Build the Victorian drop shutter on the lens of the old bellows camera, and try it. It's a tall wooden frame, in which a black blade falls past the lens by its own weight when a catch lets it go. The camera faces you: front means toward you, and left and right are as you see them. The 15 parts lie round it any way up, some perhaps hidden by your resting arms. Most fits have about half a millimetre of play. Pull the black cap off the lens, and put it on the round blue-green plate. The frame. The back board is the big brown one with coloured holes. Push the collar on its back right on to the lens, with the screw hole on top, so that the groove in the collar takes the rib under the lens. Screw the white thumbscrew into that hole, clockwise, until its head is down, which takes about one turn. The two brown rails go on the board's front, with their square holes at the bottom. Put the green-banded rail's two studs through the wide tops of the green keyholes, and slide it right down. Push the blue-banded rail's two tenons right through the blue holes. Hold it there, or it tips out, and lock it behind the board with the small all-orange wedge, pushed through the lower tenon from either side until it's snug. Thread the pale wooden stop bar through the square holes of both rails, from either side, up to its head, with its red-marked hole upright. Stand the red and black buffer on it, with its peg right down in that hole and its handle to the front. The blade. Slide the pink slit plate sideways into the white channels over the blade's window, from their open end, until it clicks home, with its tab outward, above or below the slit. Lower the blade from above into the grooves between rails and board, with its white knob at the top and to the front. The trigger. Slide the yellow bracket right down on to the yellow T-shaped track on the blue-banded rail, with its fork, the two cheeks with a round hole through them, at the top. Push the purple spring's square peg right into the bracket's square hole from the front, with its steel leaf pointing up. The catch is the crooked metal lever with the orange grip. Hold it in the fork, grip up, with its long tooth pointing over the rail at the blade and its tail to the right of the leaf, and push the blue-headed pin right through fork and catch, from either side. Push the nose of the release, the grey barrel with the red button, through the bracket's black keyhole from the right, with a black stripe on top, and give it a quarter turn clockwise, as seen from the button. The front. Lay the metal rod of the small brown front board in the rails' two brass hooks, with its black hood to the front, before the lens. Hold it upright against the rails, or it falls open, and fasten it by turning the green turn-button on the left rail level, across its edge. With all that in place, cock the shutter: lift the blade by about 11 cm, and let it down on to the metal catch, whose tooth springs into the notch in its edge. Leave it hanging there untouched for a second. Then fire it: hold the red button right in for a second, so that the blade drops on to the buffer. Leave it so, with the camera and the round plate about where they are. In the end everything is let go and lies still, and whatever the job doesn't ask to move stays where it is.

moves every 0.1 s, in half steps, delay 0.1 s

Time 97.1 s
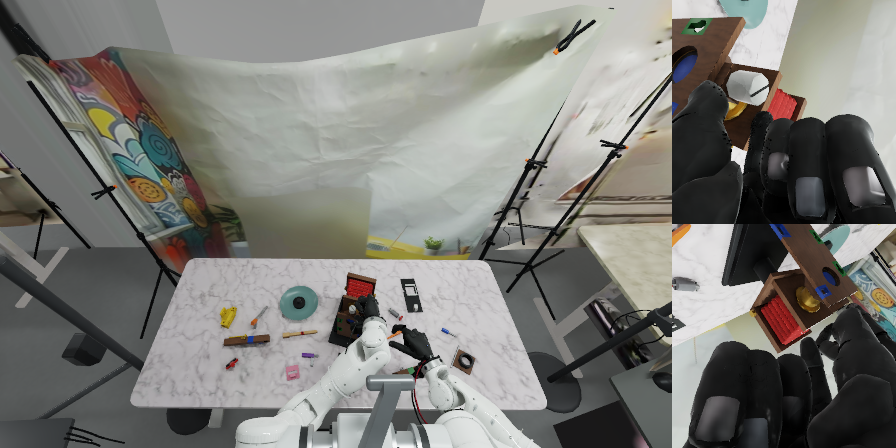C547 R554768363406519529471501404026e636731256 L522767389452584523523486596037e474767300

L482506505496500500500
L486504503496500500500
L488504502
L486502503
L486504503
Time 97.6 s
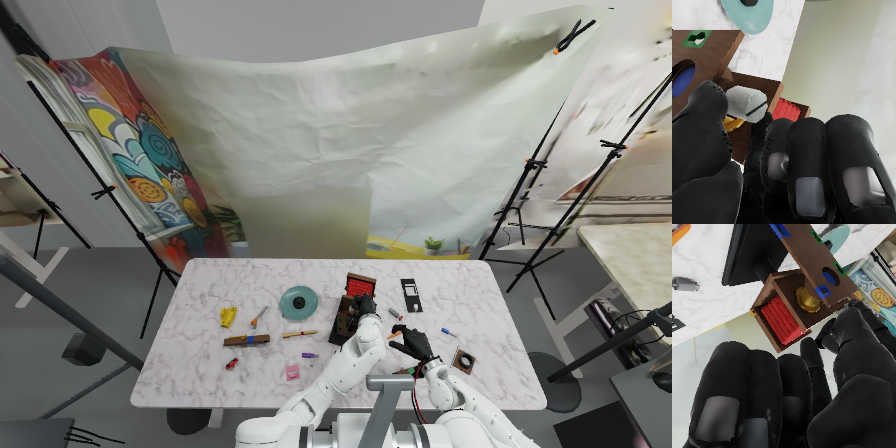C547 R554768363406519529471501404026e636731256 L519768390452585521523489597037e474767300

L493502503500500500462e501504491
L498500501500500500462e505502492
L499500498499500498483
L500500500499500498483
L500500500500500500483
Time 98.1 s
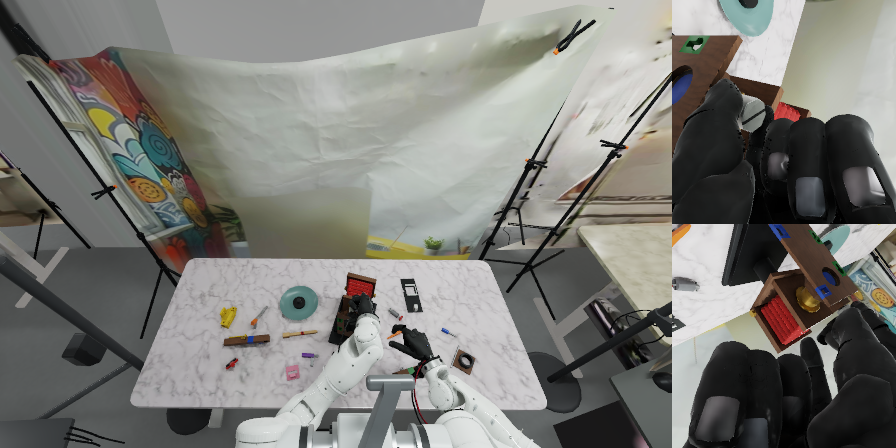C547 R554768363406519529471501404026e636731256 L518768391452585521523489597022e472767299

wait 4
L500500500500512500490
L500500500500524500490
L498500501499530498490
L498500501499530498490
L496498500501528497490
